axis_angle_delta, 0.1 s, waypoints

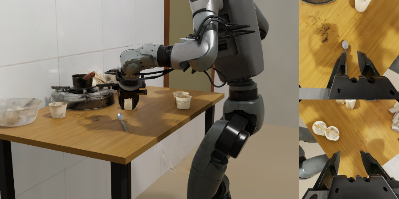R 174 -168 108, 29 45 -85, 83 -55 -1, 49. L 198 232 50, 32 -43 -84, -77 -63 2, 25. Camera -403 1191 334, 47 -85 -23, -88 -48 0

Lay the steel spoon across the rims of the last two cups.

right position: 0.0 0.0 0.1; rotation: -0.41 -0.03 0.91 0.5; gripper: 5.0
left position: -2.2 5.9 0.0; rotation: -0.52 -0.65 0.55 4.4; gripper: 2.4
